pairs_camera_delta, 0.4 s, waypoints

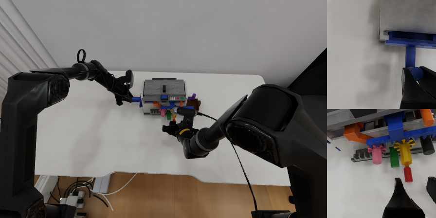R 54 64 676, -18 -23 96, 97 13 22, 39. L -156 -50 771, 49 44 75, 9 83 -54, 16. Camera 684, 0 -54 -84

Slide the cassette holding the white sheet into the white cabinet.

R: position x=+0 y=+0 z=+0 rotation rx=-0.1 ry=+0.0 rz=+0.0 grip=-1 | L: position x=+14 y=+0 z=+1 rotation rx=+0.3 ry=+0.6 rz=-0.5 grip=-16
